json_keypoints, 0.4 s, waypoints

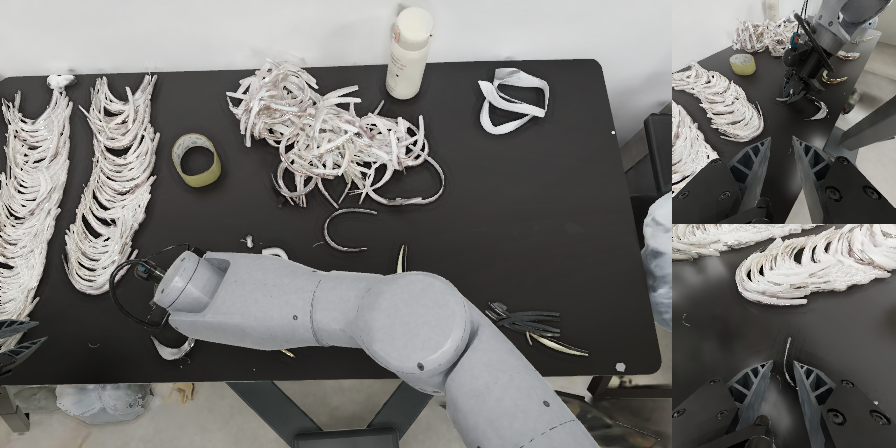R 384 295 17, 26 42 -87, 85 -52 0, 23. L 296 447 138, 41 -58 -71, -82 -58 0, 25. Camera 165 22 925, 33 -2 -94, -6 -100 0
{"right": {"points": [352.3, 244.4, 121.2, 365.5, 306.7, 17.2, 402.3, 284.2, 17.4]}, "left": {"points": [247.4, 516.7, 222.8, 277.7, 434.4, 137.8, 314.6, 460.5, 137.8]}}

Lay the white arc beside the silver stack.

{"right": {"points": [349.2, 239.9, 138.1, 361.7, 302.1, 33.9, 399.1, 279.4, 33.9]}, "left": {"points": [245.8, 515.9, 222.1, 276.7, 434.5, 136.5, 313.5, 460.3, 137.0]}}
